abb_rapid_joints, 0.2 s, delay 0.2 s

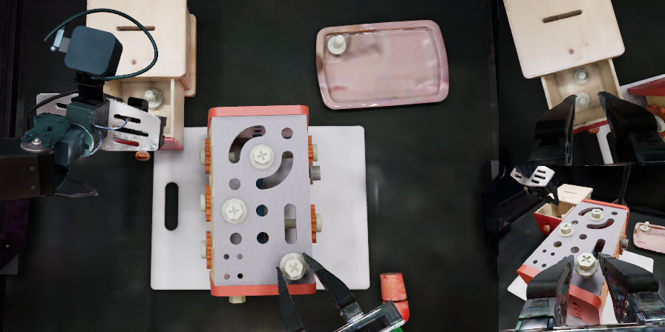R joints 37 18 13 -69 88 121, -62 -45 197, 84 45 -31, 47 -88 1, 30. L joints 8 -11 39 -138 -55 88, 157 178 129, 52 -12 -84, -20 -98 1, 26. Camera 1 4 698, 12 1 -99, 0 -100 -1
T_ROB_R: MoveAbsJ [37.0,18.4,12.7,-69.4,88.0,121.2], vmax, fine, tool0;
T_ROB_R: g_MoveTo 29.8;
T_ROB_L: MoveAbsJ [8.2,-10.9,39.5,-138.2,-54.8,87.7], vmax, fine, tool0;
T_ROB_L: g_MoveTo 26.0;

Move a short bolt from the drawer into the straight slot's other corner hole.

T_ROB_R: MoveAbsJ [37.0,19.2,13.8,-69.6,87.0,124.0], vmax, fine, tool0;
T_ROB_R: g_MoveTo 0.0;
T_ROB_L: MoveAbsJ [10.5,-8.8,41.3,-136.2,-50.5,86.2], vmax, fine, tool0;
T_ROB_L: g_MoveTo 25.3;
